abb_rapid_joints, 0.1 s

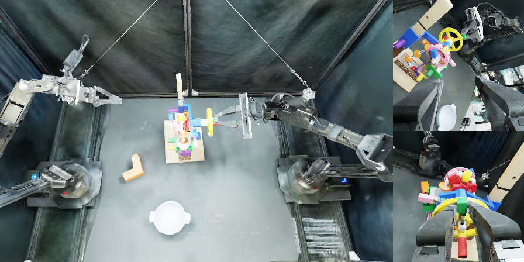R joints -46 -22 45 99 45 -130, 145 -99 293, -2 99 -17, 95 7 31, 13. L joints 62 -38 20 -53 68 2, 147 211 420, 10 -91 -41, -55 -40 74, 42. Camera -251 -6 1043, 43 -2 -90, -2 -100 2
T_ROB_R: MoveAbsJ [-45.6,-22.4,45.0,99.3,45.4,-130.4], vmax, fine, tool0;
T_ROB_R: g_MoveTo 12.7;
T_ROB_L: MoveAbsJ [61.9,-38.1,19.7,-52.8,68.3,2.5], vmax, fine, tool0;
T_ROB_L: g_MoveTo 42.1;

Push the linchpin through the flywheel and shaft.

T_ROB_R: MoveAbsJ [-46.9,-20.7,46.2,103.5,49.3,-134.9], vmax, fine, tool0;
T_ROB_R: g_MoveTo 0.0;
T_ROB_L: g_MoveTo 43.0;
